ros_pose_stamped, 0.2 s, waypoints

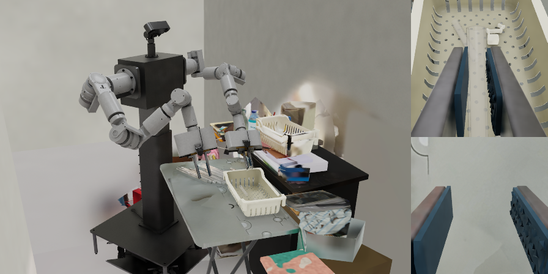R 564 -345 169, 45 -20 -87, -66 -73 -17, 34. L 632 -89 128, 58 -60 -56, -71 -70 1, 11. Camera 1381 -1537 856, -53 78 -34, 83 56 0
right_pose: {position: {x: 0.5635, y: -0.3446, z: 0.1691}, orientation: {x: 0.894, y: -0.369, z: 0.253, w: 0.008}}
right_gripper: {position: 0.0344}
left_pose: {position: {x: 0.6316, y: -0.0886, z: 0.1281}, orientation: {x: 0.814, y: -0.340, z: 0.432, w: 0.186}}
left_gripper: {position: 0.0106}

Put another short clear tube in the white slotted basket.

right_pose: {position: {x: 0.5636, y: -0.3445, z: 0.1693}, orientation: {x: 0.894, y: -0.369, z: 0.253, w: 0.008}}
right_gripper: {position: 0.0346}
left_pose: {position: {x: 0.6335, y: -0.0896, z: 0.1151}, orientation: {x: 0.815, y: -0.340, z: 0.430, w: 0.187}}
left_gripper: {position: 0.0062}
